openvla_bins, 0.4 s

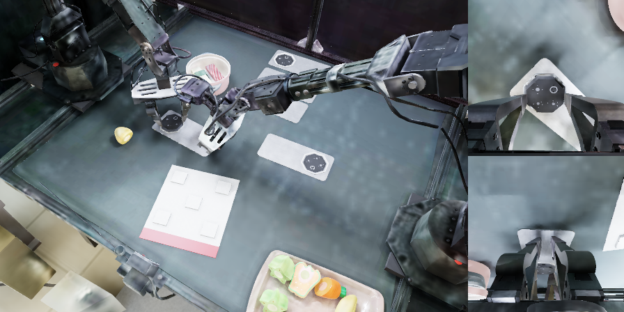R -58 -37 856, -41 33 85, -51 69 -51, 11. L -152 -89 891, 1 60 80, 98 -17 12, 45. Camera 683, 0 -59 -81

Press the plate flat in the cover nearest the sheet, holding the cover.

128 128 128 128 128 128 42 128 128 128 128 128 128 248
